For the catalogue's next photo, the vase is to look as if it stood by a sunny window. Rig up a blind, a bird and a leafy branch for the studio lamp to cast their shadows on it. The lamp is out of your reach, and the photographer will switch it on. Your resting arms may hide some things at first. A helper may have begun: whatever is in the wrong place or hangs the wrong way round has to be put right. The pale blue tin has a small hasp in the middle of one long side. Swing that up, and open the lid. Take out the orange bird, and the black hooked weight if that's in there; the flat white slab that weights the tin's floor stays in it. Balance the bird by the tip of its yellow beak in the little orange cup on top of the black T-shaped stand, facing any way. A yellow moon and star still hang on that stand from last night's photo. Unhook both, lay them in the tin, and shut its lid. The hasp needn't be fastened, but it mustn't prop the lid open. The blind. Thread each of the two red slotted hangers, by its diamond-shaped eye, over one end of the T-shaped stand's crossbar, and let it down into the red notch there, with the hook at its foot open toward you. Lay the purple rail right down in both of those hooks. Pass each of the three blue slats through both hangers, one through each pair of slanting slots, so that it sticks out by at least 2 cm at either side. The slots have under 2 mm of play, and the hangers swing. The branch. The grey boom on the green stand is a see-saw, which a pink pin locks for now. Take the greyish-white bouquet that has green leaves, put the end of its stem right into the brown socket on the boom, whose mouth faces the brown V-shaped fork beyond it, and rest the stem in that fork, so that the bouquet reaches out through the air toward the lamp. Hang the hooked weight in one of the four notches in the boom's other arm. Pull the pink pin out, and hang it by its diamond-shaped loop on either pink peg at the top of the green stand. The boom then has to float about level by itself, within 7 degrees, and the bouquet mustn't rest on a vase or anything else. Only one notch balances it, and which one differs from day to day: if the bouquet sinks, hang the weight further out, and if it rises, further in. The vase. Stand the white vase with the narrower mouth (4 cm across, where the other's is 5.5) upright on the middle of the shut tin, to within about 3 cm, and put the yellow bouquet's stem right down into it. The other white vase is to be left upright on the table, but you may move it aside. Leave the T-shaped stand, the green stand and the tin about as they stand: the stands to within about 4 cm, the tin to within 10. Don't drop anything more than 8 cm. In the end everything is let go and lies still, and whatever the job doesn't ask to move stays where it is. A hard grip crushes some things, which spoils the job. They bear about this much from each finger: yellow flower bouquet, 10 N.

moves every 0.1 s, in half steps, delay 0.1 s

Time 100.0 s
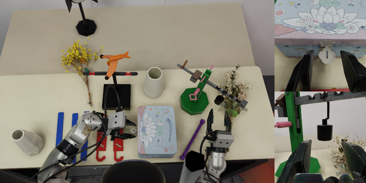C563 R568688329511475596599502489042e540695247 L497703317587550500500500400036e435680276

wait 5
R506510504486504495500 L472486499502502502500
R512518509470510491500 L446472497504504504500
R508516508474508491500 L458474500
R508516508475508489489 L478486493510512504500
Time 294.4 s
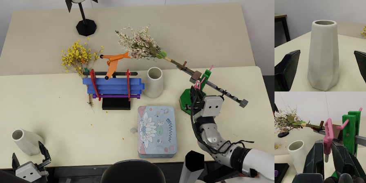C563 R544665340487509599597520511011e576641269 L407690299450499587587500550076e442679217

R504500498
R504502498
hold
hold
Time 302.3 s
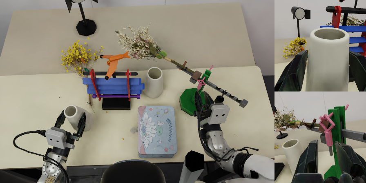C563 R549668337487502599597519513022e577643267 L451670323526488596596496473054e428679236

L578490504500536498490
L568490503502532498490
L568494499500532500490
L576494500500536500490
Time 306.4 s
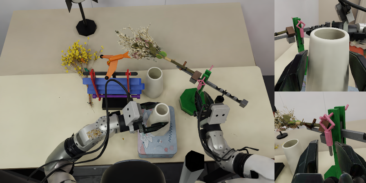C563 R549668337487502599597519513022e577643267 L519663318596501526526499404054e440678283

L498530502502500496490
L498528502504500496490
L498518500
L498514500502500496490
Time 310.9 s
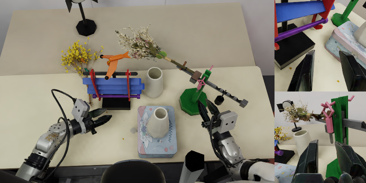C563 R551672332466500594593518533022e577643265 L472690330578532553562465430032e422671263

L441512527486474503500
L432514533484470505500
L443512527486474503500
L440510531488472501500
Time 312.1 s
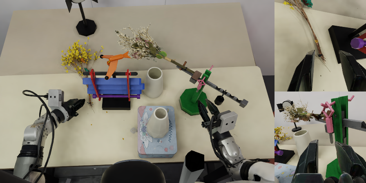C563 R551672332466500594593518533022e577643265 L444700347543549576587454481032e424671269

L445502555499454484500
L445498555501454484500
L465504554503464488500
L486510549502474490500
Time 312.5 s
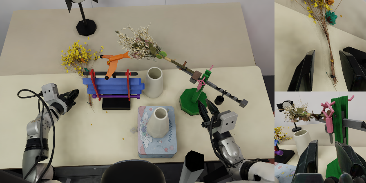C563 R551672332466500594593518533022e577643265 L436701357527547584584446503032e429673275

L494514544500482496500
L498516532498490500500
L501514522
L505512516
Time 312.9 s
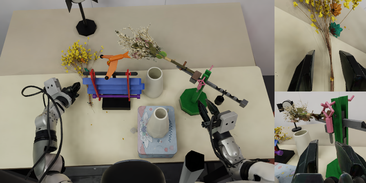C563 R551672332466500594593518533022e577643265 L437703364521546586581443511032e434673282

L505508514
L505506514
L505504512
L505504514
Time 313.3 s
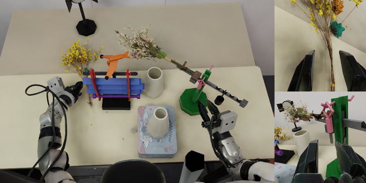C563 R551672332466500594593518533022e577643265 L439706366520546586581443512032e437673285

L505502512
L502500508
L498498504
L500494504
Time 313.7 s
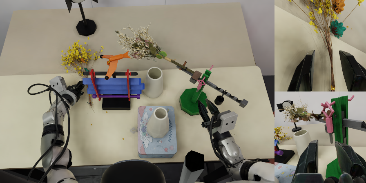C563 R551672332466500594593518533022e577643265 L440707368520547586581443512032e438673286

L500494506
L502492506
L500494504
L500496502
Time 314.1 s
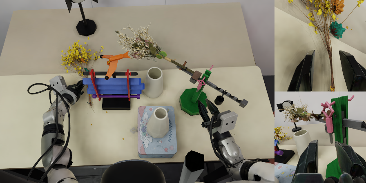C563 R551672332466500594593518533022e577643265 L440707368520546586582443512032e439672287

L500496502
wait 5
L506512502500498504500
L514524505500496506500
L512524503498496504500
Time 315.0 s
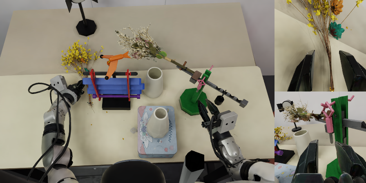C563 R551672332466500594593518533022e577643265 L441707369519546587582444511032e439672287

L510528501496496508500
L508528500496494510500
L512526503496496510500
L508520500496496510500
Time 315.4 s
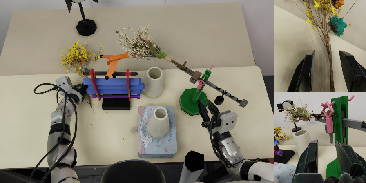C563 R551672332466500594593518533022e577643265 L443710370515547587584448514032e442674288

L508520500496498510500
L512512503498498508500
L514514503496500508500
L514510503496498508500
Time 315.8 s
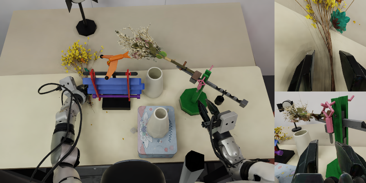C563 R551672332466500594593518533022e577643265 L444712370511550586587453516032e444675288

L510508502498500506500
L506506500
L504504498
L504504498
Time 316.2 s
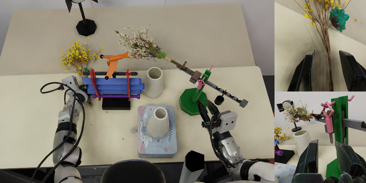C563 R551672332466500594593518533022e577643265 L445713371509551586588455517032e445675289

L506504498498500500475
L502506498498500500475
L502506498498500500489
L502504498
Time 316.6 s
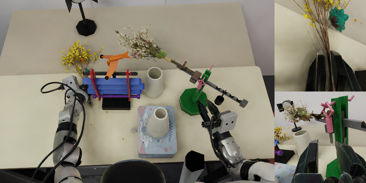C563 R551672332466500594593518533022e577643265 L446713371509551586588456517007e445675289

hold
hold
hold
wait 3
L500500500500500500512
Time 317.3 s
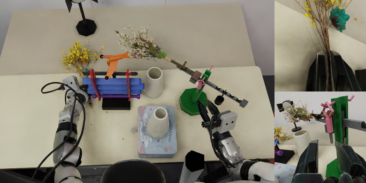C563 R551672332466500594593518533022e577643265 L446713370509551585588456517007e445675289

L500500500500500500512
L500500500500500500507
hold
L500500500500500500489
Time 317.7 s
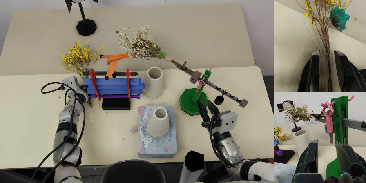C563 R551672332466500594593518533022e577643265 L446713370509551585588456517018e445675289

L500500500500500500489
L500500500500500500495
hold
hold
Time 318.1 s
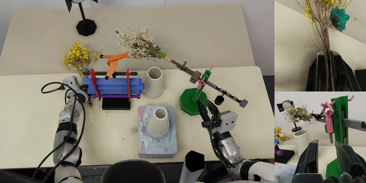C563 R551672332466500594593518533022e577643265 L446713370509551585588456517006e445675289

hold
L500500500500500500508
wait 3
L490494499
L480486497
L466476494
L458468492
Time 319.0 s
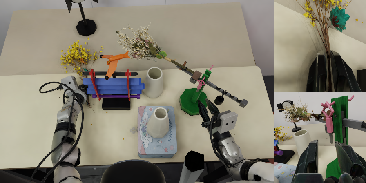C563 R551672332466500594593518533022e577643265 L444712370509552585589457517006e443674288

L453460480
L451452470
L462432462508500490500
L476416459515500485500
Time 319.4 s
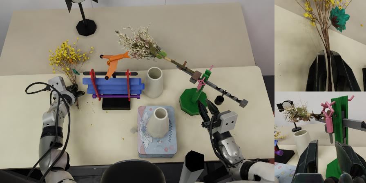C563 R551672332466500594593518533022e577643265 L434707365508553585589458518006e436674283

L504398456527500475500
L524382455538498470500
L532376456545496472500
L526368459551492477500
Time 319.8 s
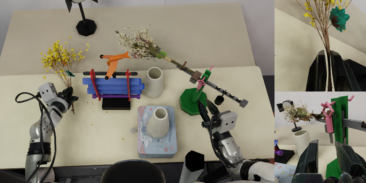C563 R551672332466500594593518533022e577643265 L435694356513541590583446513006e429677271

L520378463553490485500
L518388463553492489500
L512400463552492495500
L508406462552490499500
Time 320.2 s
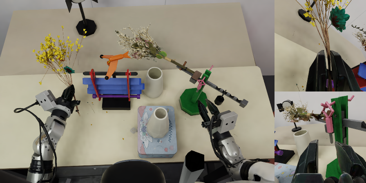C563 R551672332466500594593518533022e577643265 L441677349513513598577436498006e429682261

L510412462552492503500
L512416463552494505500
L518422461550498507500
L524426461548500506500
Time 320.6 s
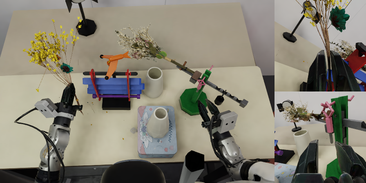C563 R551672332466500594593518533022e577643265 L445663343511484598577439481006e432687257

L534432460546504508500
L546440460544508510500
L558446461541514512500
L566448461539518514500
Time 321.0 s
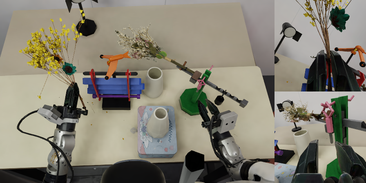C563 R551672332466500594593518533022e577643265 L452651336516458589578450462006e436690256

L570454463535522514500
L572460468529524513500
L555474477520518509500
L557478477517520511500e513504517
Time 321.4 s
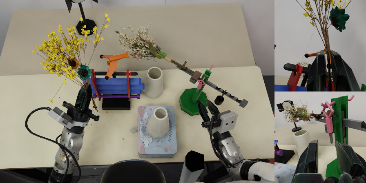C563 R551672332466500594593518533022e577643265 L464642331531442575575466443006e438691259

L563478475517524511500
L557482479513522511500
L561486481513522513500
L567484479515524515500
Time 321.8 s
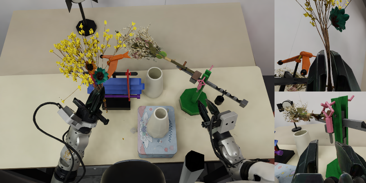C563 R551672332466500594593518533022e577643265 L475637327544437563568478430006e440691263

L557488483511520513500
L559494487511522513500
L567492485513524515500
L555494491511520513500
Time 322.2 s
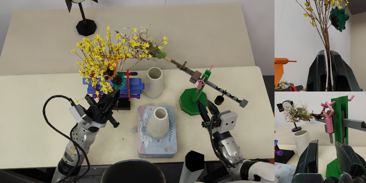C563 R551672332466500594593518533022e577643265 L487633323558435549558491419006e441690269

L557498491509520512500
L565496491511524515500
L554498493509520512500
L556504497505522512500
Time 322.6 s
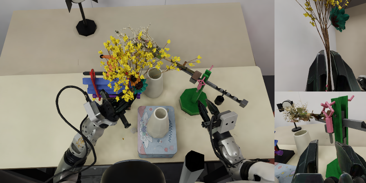C563 R551672332466500594593518533022e577643265 L498630320569436533546504411006e444687276

L566504495505528512500
L558504497503524510500
L556512501496524508500
L552514501494524506500
